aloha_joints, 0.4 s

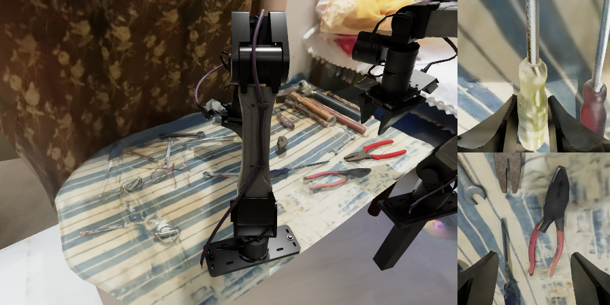R joints 24 72 65 -87 12 110, 168 -160 149, 2 -22 -98, -100 -8 0, 54. L joints -15 114 83 -59 -10 -92, 352 126 34, 4 16 -99, 97 -23 0, 22. Camera -286 367 523, 75 -22 -63, -28 -96 0
[-0.266, 1.982, 1.440, -1.033, -0.166, -1.609, 0.25, 0.412, 1.249, 1.132, -1.520, 0.208, 1.911, 0.62]

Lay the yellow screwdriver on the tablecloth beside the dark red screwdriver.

[-0.271, 2.006, 1.403, -0.994, -0.192, -1.623, 0.00, 0.412, 1.249, 1.132, -1.520, 0.208, 1.911, 0.63]
